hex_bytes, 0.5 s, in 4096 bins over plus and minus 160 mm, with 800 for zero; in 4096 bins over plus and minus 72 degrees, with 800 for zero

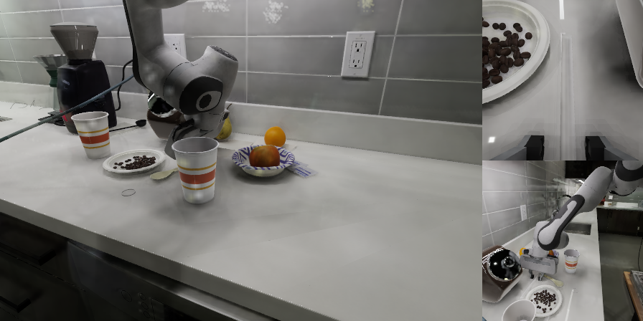R -140 283 679, -36 91 19, 44 -1 90, 33. Camera 296, 0 41 91, 100 0 0

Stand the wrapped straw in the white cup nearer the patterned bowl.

8008008008017FD803BD5
